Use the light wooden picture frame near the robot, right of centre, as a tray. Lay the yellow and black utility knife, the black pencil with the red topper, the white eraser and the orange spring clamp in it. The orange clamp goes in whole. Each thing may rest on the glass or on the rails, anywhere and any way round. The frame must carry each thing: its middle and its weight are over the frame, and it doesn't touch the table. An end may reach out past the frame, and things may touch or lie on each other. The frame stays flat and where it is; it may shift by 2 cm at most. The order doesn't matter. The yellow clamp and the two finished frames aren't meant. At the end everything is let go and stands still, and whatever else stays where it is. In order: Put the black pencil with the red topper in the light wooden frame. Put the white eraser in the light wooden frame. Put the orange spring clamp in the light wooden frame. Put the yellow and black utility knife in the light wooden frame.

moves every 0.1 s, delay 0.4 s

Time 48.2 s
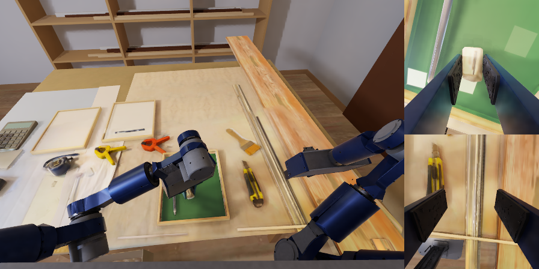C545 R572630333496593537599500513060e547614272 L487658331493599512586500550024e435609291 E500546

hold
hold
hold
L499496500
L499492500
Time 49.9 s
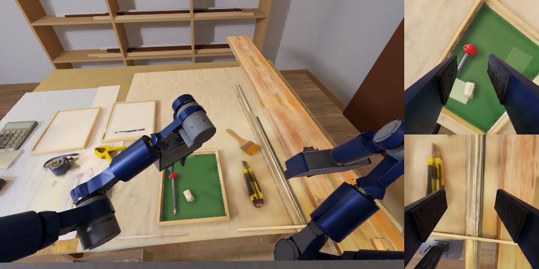C545 R572630333496593537599500513060e547614272 L475637348481596520576501565038e440598296 E500546

hold
L500502503e499498502
L499508512500500501500e496494506
L496515524501500502500e493488510
L490521534502499503500e490483513
L482524540502497504500e488479515
L472524543503494503500e487477515
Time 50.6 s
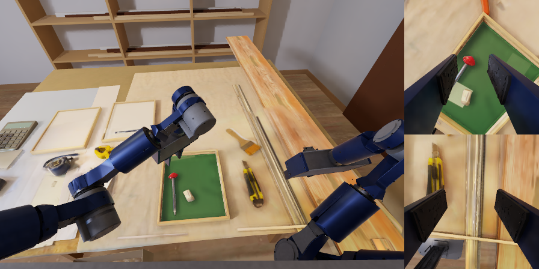C545 R572630333496593537599500513060e547614272 L473635353478595521573502568038e440594299 E500546

L465520544504492501500e486477514
L463515540503492501500e488478512
L467508532503493501500e492481509
L479503519503495500500e494490505
L492501508e496497502
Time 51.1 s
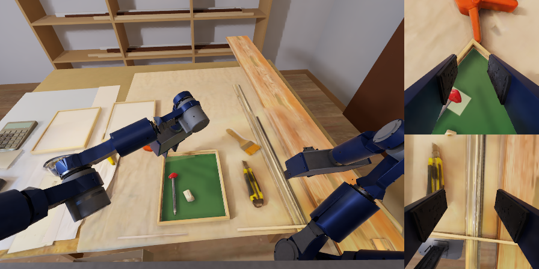C545 R572630333496593537599500513060e547614272 L464647371472593523569502572038e434586305 E500546

L499500502
hold
hold
hold
hold
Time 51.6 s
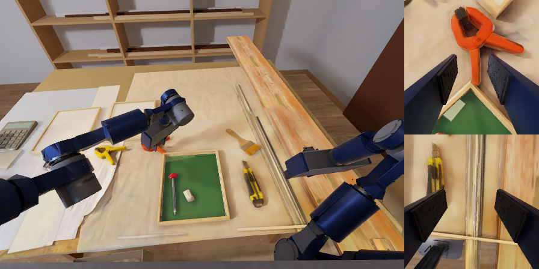C545 R572630333496593537599500513060e547614272 L452651382469592524562500579038e431579309 E500546

L500506501
L501512502
L501515503500499500500
L502515503e520498493
L502512501e516500494
L502511500
L500506500499499500470e507497498
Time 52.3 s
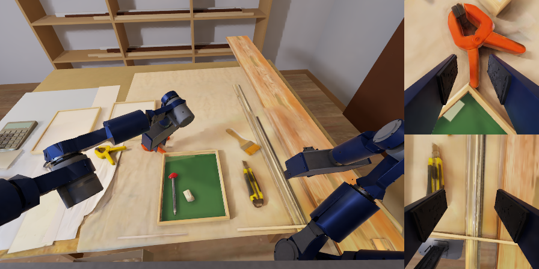C545 R572630333496593537599500513060e547614272 L452655383469592524561500579038e433579308 E500546

L500501500500499500470
Re500499497 L501500501500500500489
Re500497496 L500501499500500500494e502497498
L499500500500500500494
R500497499 L499499500500500500494
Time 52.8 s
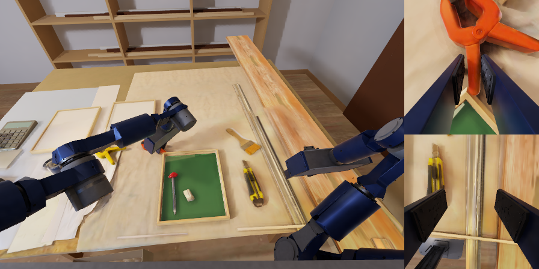C545 R572629333495593537599500512060e547613273 L454658384470592524561500579015e438578306 E500546

L500496500
L500494500
L499484500
L500475500
L513472488500508500490
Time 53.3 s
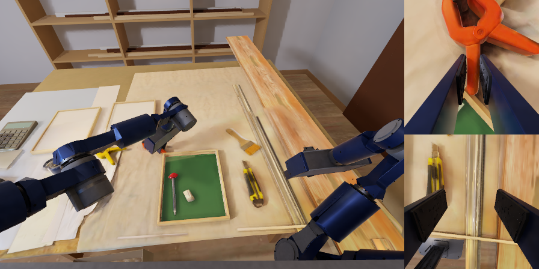C545 R572629333496593537599500512060e547614272 L454658384470592524561500579015e437578307 E500546

L526472475500516500490
L529475469500518500490
L529475470500518500490e500523491
L516486484500511500490e505514492
L504498496
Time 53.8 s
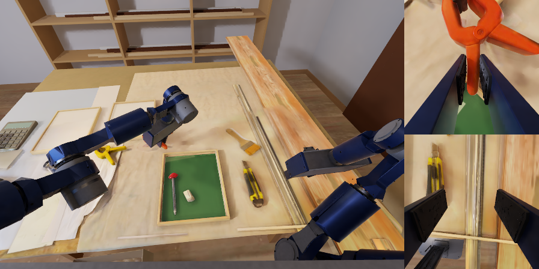C545 R572629333496593537599500512060e547614272 L458646381472592527567499574015e433581307 E500546

hold
hold
hold
L512508490500504500490e504509494
L539523465500516501490e512528482
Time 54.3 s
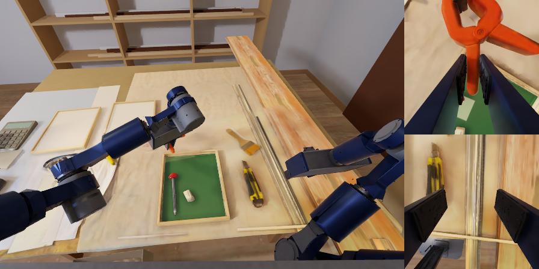C545 R572630332496593537599500512060e547614272 L467639371477592532581500559015e431590305 E500546

L560532443500524500490e517540471
L551525447499519499490e515533473
L522510475499508499490e507514487
L504502495
hold
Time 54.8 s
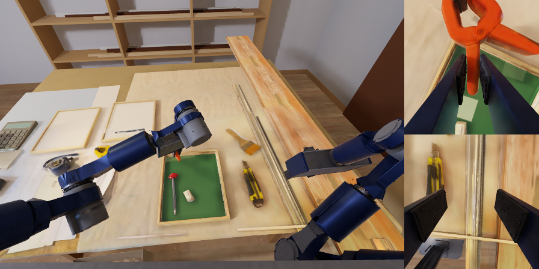C545 R572630332496593537599500512060e547614272 L477645362481592535589500547015e434595301 E500546

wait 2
L500508500
L499517499
L499518499e504515486
L500514499e508515483
L501509498
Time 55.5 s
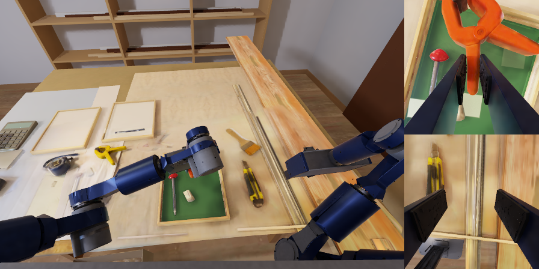C545 R572630332496593537599500512060e547614272 L486650352487592536594500535015e437603294 E500546

L501506499
L500503500500500500518
L500500500500500500518e505504494
L500500500500500500509e505503494
hold
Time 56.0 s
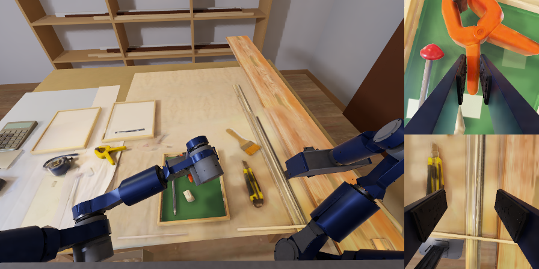C545 R572630332496593537599500512060e547614272 L486656352486592536594500535015e438608290 E500546

hold
hold
L500495500
L500491500
L500483500
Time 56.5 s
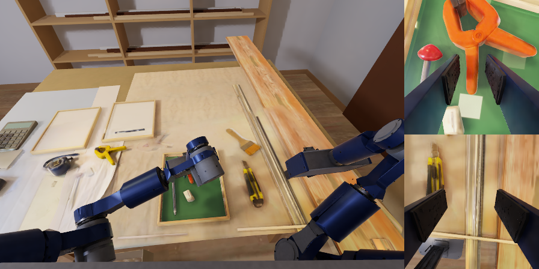C545 R572630332496593537599500512060e547614272 L486657352487592537594499535032e439609288 E500546

L501474500e513495496
L484471498499502500540e502503496
L467473495498503499540
L458474495498504500531
L458474495498504500514
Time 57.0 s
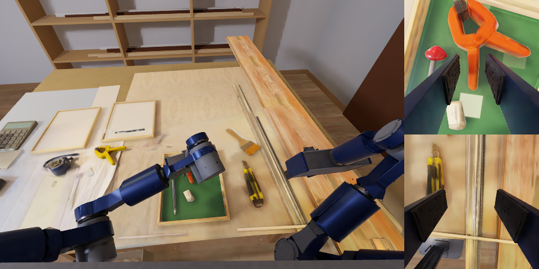C545 R572630332496593537599500512060e547614272 L486652352486592536594500535032e439608289 E500546

L459474496498503500505
L459474496498503500500
L459473496498504499500
L459473495498504499500
L459472495498503500500
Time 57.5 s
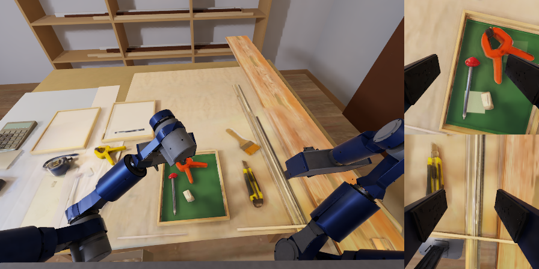C545 R572630332496593537599500512060e547614272 L467636349490594534596501528085e432610291 E500546

L459472496498503500500
L459473496498504500500
L459473495498504500500
L460472495498503499500
L460472496498503499500
